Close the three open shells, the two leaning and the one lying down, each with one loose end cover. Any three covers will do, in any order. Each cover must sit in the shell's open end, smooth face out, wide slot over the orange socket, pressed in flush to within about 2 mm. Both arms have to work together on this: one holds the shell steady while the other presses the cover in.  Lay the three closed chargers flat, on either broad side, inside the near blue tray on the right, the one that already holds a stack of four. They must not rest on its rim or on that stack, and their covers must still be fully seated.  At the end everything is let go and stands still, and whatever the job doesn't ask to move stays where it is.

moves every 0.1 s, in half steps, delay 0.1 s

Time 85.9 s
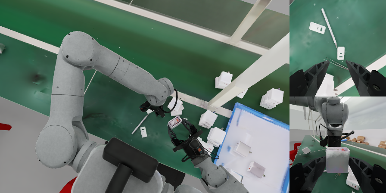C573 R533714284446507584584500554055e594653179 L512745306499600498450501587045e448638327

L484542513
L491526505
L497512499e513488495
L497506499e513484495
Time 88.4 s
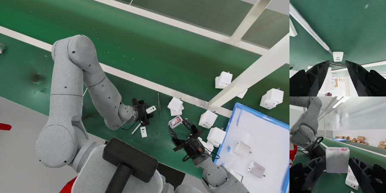C573 R533714284446507584584500554055e594653179 L510753309556576532451500587040e444641328

hold
L500502500
L500506500
L498508501
L499508498e528492497
L499506498e534490496
L500506500
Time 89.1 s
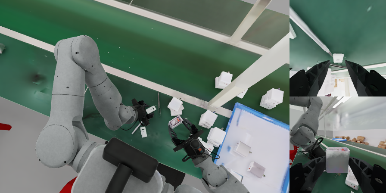C573 R533714284446507584584500554055e594653179 L510754308556576532450501587040e446641327

L499506503
L500506500
L500506500e523494497
L500508500e529492494
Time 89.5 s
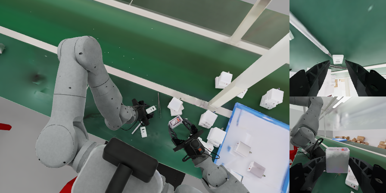C573 R533714284446507584584500554055e594653179 L510755308556576532451500587040e449640327

L499504503
L498504501
L500506500
L500504500e521494496
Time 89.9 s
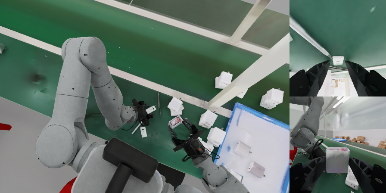C573 R533714284446507584584500554055e594653179 L510756309557576532451500587040e453640326

L500500500
L500500500500500500500
hold
hold
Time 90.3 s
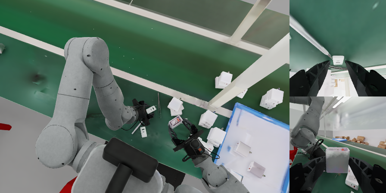C573 R533714284446507584584500554055e594653179 L511756309557576532450500587040e455639326

L500502500500500500494
L500502500500500500494
L500500500500500500489
L499500498500500500489
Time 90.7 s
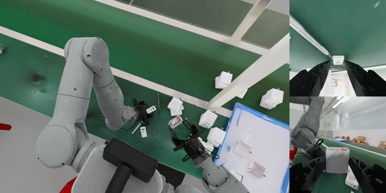C573 R533714284446507584584500554055e594653179 L511756309557576532450501587033e455639326

L499500498500500500489
L500500500500500500489
L500500500500500500491
L500500500500500500493
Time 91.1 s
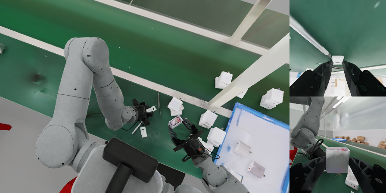C573 R533714284446507584584500554055e594653179 L511756309557576532450500587023e455639326

L500500500500500500494
L498494501500500500494
L498486501500500500504
L491476509496494497500
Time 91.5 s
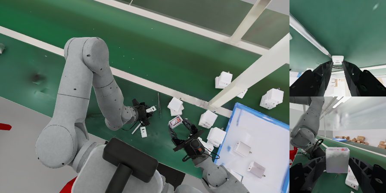C573 R533714284446507584584500554055e594653179 L511755309557576532450501587022e454639326

L486470516495490494500
L471468526489478488500e440476502
L460468532482468482500e413482502
L446478539476458476500
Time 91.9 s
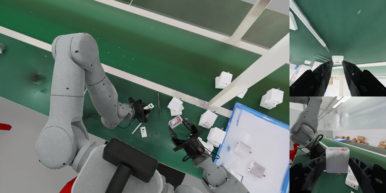C573 R533714284446507584584500554055e594653179 L505749312558574533439512578022e440635326

L440484544472452472500
L436492542469448471500
L441490544467446467500e338538451
L446492539467448465500e342544433
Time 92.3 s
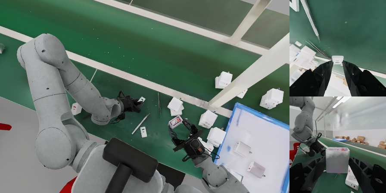C573 R533714284446507584584500554055e594653179 L495747319561570538424538552022e417638322

L449492542468448465500
L458492537468450465500
L463492533467452463500
L469490532466452461500
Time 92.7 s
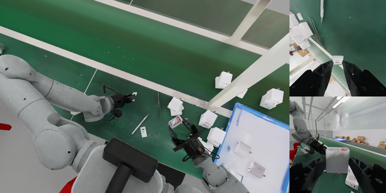C573 R533714284446507584584500554055e594653179 L486745326563564543426566511022e390647307

L471492531466452461500
L480490526466454461500
L483490524466456459500e457564394
L490486523466458457500e472556411
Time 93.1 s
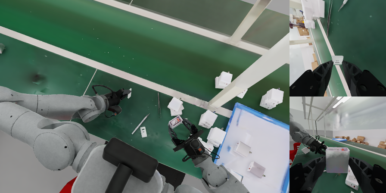C573 R533714284446507584584500554055e594653179 L481745330565559548450581470022e376658286

L491488522465458457500
L499488516465460457500
L505488513466460457500
L511492508464462456500
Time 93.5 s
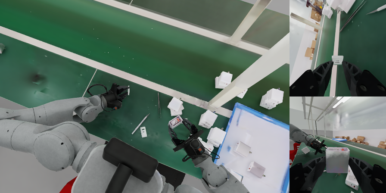C573 R533714284446507584584500554055e594653179 L480743333567552553489578438022e373669270

L514492506464464456500
L520490503465464453500
L524490499465466453500e527564430
L529490496462468452500
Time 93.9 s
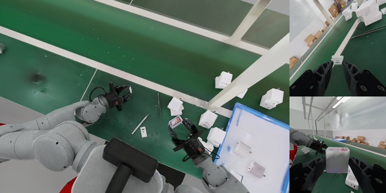C573 R533714284446507584584500554055e594653179 L483741333568545558530555422022e376680258

L536490495462468452500
L537500492466472455500
L536510491469476457500
L529526494475482468500
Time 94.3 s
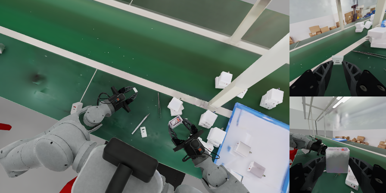C573 R533714284446507584584500554055e594653179 L490741331569538561559519422022e383692246

L522534495481486476500
L513538498491492487500
L506540499495496496500
L503528501
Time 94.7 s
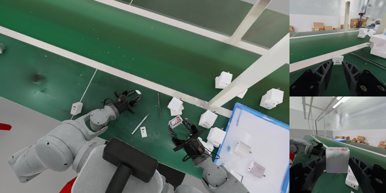C573 R533714284446507584584500554055e594653179 L493747330569534563567501426022e389698241

L503516501
L501506502
Le505504493
L501498502500500500518e505504493
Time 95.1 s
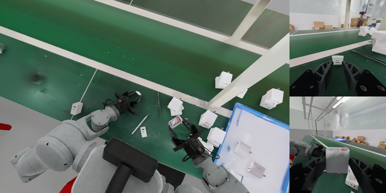C573 R533714284446507584584500554055e594653179 L494750330569535563568500426022e390700241

L499500503500500500518
L499500503500500500512
hold
hold
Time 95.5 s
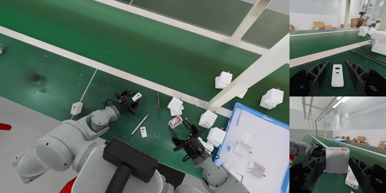C573 R533714284446507584584500554055e594653179 L494750330569535563568500426039e391700241

hold
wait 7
L500492500
L500486500
L502472504505502504500
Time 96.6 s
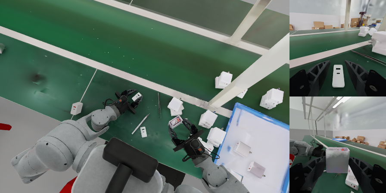C573 R533714284446507584584500554055e594653179 L494749330569535563568500426039e391700241

L503466505505506511500
L507462514511510521500
L512464523516514530500
L516470532522522538500
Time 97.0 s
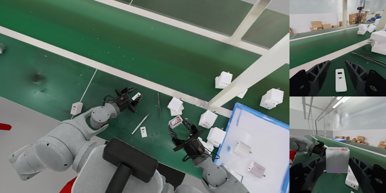C573 R533714284446507584584500554055e594653179 L494744332568540561563511423039e389699246

L522482534524526546500
L522492534526530550500
L524492533526534550500
L520498530524538551500
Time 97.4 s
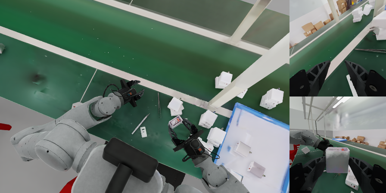C573 R533714284446507584584500554055e594653179 L497742338563554556539542418039e387698263

L518498527524538551500
L513500525524540551500e515470600
L513500520520542548500
L508500516518544547500
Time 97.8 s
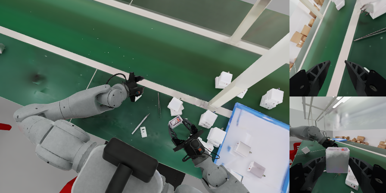C573 R533714284446507584584500554055e594653179 L500743343555567549496561421039e389693284

L507500514518546547500
L505500511517548545500
L504500507515550542500
L499502503514552540500
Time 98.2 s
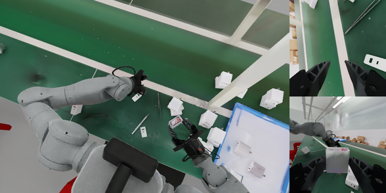C573 R533714284446507584584500554055e594653179 L501744345545581538445559440039e395686300

L496502500512552541500
L495504494508554538500
L495502491508556537500
L490504489505556536500e527500522
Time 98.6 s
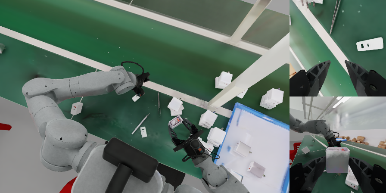C573 R533714284446507584584500554055e594653179 L500745343535589530416544468039e400683306

L492502484504556534500e528500519
L488502481502558530500
L485502476499560530500
L483504471497560529500
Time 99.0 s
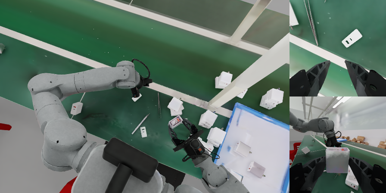C573 R533714284446507584584500554055e594653179 L497746339523596519403522508039e405682310

L483504466496560527500
L479506464492560524500
L478508462491560522500e516472523
L481514467492552520500e515470521
